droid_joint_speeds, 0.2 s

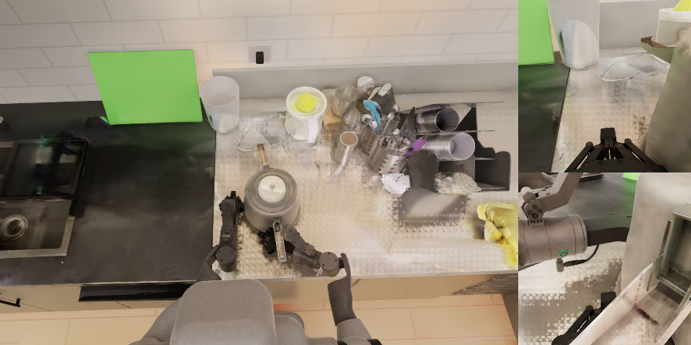R joints -11 16 -7 -95 3 2 49, 396 -47 44, 50 83 -25, 85 -52 0, 0. L joints -8 7 40 -82 -18 1 33, 552 42 52, 98 -8 -16, -8 -100 2, 0. Camera 4 -46 1222, 47 0 -88, -3 -100 -1

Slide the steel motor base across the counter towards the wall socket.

[0.06, 0.01, 0.02, 0.07, 0.01, -0.03, 0.02, 1.00, -0.14, 0.00, 0.13, 0.10, -0.12, -0.04, 0.09, 1.00]
